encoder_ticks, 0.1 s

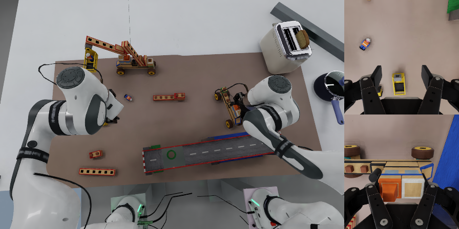R joints 24 2 -5 -120 0 121 96, 516 -219 126, 0 -1 -100, -97 -24 0, 64. L joints -3 -8 -4 -115 -1 107 82, 517 379 226, 0 0 -100, -100 -7 0, 68. Camera 324 140 934, 23 -2 -97, -5 -100 1
2315,2068,1993,686,2044,3422,3145,64,2008,1960,2004,738,2041,3264,2987,68

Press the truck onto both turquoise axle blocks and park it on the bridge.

2316,2043,1994,656,2041,3428,3149,24,2008,1960,2004,738,2041,3264,2987,68
